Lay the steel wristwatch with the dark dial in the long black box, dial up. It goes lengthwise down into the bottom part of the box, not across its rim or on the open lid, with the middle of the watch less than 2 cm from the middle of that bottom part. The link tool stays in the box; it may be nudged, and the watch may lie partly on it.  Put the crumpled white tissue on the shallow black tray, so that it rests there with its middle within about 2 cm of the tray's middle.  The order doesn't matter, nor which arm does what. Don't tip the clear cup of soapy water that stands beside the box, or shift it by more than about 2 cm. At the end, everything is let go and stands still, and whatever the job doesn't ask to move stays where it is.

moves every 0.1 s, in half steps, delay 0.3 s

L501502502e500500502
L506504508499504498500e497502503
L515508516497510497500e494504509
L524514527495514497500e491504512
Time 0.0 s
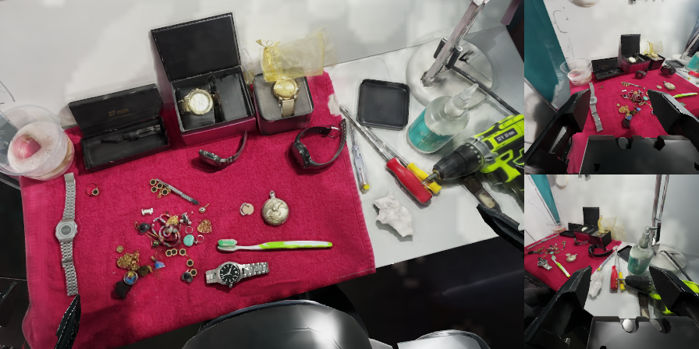C572 R581633290434527570574505567080e581627223 L432633255517524596599495484080e461642195

L535520535495520497500e490506516
L543522542493524496500e488508522
L553524546491528496500e485508527
L562526548488532497500e485508529
L572528549486536499500e484506531
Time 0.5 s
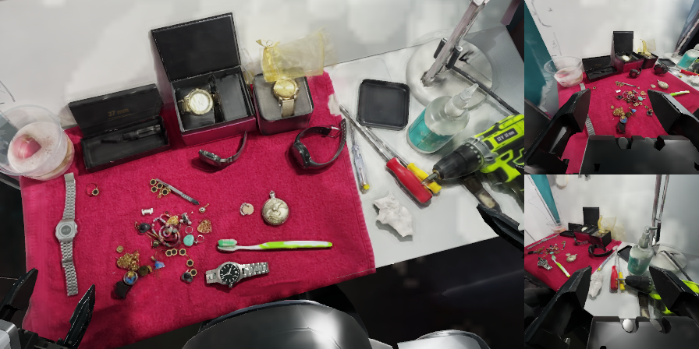C572 R581633290434527570574505567080e581627223 L437637260528526592596491474080e459643198

L579528546485540501500e483506535
L586528544485542502500e482506539
L591526539486542507500e484506539
L597526532485544509500e486504542
L597526524486546513500e485502544
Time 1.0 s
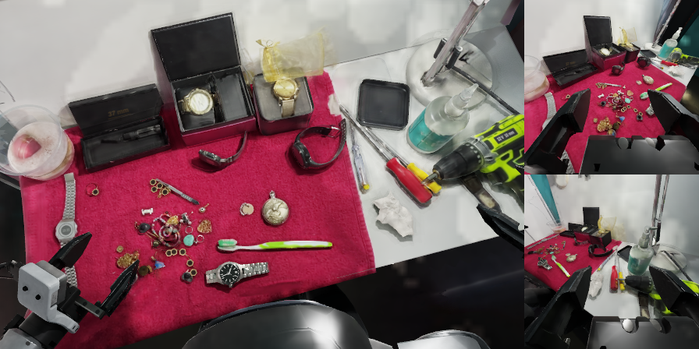C572 R581633290434527570574505567080e581627223 L454643272554534577584485448080e456645206

L597526516486546515500e485500544
L593526508487546519500e487498544
L591526500488544522500e487498544
L582528493492542525500e490496541
L576528486494540525500e490494539
